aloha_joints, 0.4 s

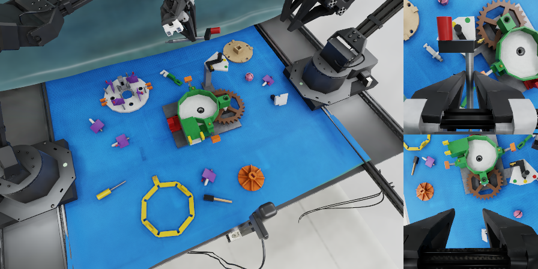R joints 3 -40 24 -3 70 19, -4 -210 340, 2 55 -83, 96 -23 -13, 36. L joints 28 33 -32 -29 78 64, 177 -63 201, -33 -39 -86, -83 55 7, 9. Camera -331 135 646, 42 -20 -89, -39 -92 2
[0.492, 0.577, -0.556, -0.514, 1.355, 1.121, 0.14, 0.058, -0.696, 0.415, -0.055, 1.228, 0.336, 0.56]

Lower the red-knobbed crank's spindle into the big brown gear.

[0.463, 0.476, -0.397, -0.710, 1.317, 1.216, 0.00, 0.086, -0.658, 0.368, -0.077, 1.242, 0.187, 0.58]
